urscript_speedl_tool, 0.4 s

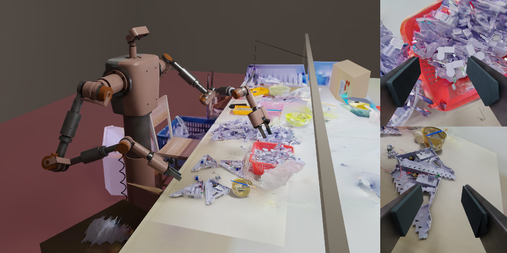R -56 773 1431, 81 58 -7, 6 -21 -98, 45. L 452 728 1860, 43 86 -27, -66 9 -75, 55. Camera 895, 0 34 94, 100 0 0

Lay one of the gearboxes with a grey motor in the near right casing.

speedl(in_tool([0.051, -0.089, 0.043, 0.36, -0.27, -0.52]), a=5) # right
rq_move(109) # right
speedl(in_tool([0.000, 0.000, 0.000, 0.00, 0.00, 0.00]), a=5) # left
rq_move(75) # left
